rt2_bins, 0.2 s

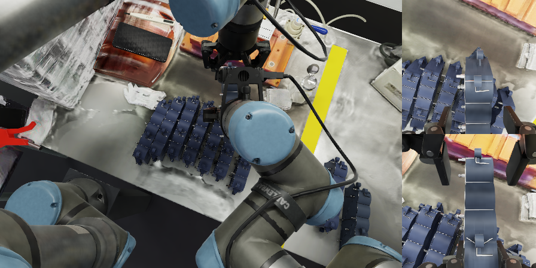R 362 16 168, 39 15 -91, 38 -92 1, 35. L 434 48 199, -19 -8 -98, 38 -93 0, 62. Camera 153 11 756, 21 8 -97, 38 -93 0

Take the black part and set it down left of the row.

0 128 127 128 128 128 128 254 127 128 115 128 128 126 76
